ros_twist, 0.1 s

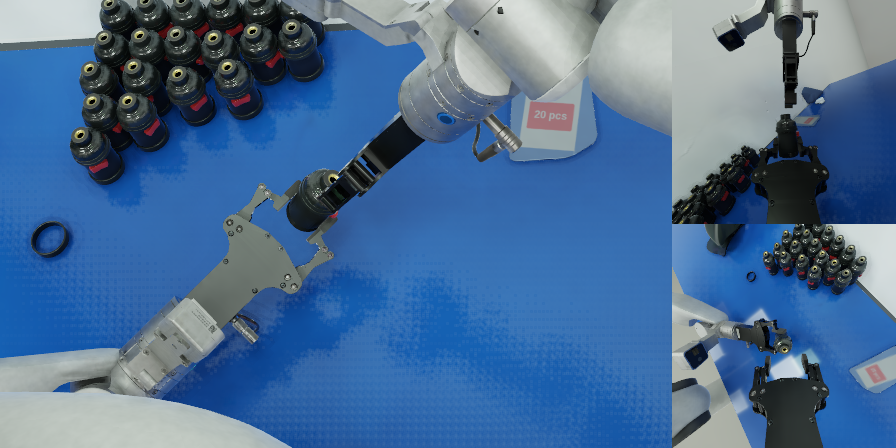R 389 -41 165, 6 57 -82, 84 -48 -27, 57. L 386 17 98, 73 -67 12, -56 -69 -46, 35. Camera 5 -202 861, 42 22 -88, 10 -98 -19

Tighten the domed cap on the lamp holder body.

right_twist: {linear: {x: 0.001, y: 0.004, z: -0.008}, angular: {x: 0.00, y: 0.00, z: 0.00}}
right_gripper: {position: 0.058}
left_twist: {linear: {x: 0.002, y: -0.028, z: 0.003}, angular: {x: -0.02, y: -0.13, z: -0.11}}
left_gripper: {position: 0.000}
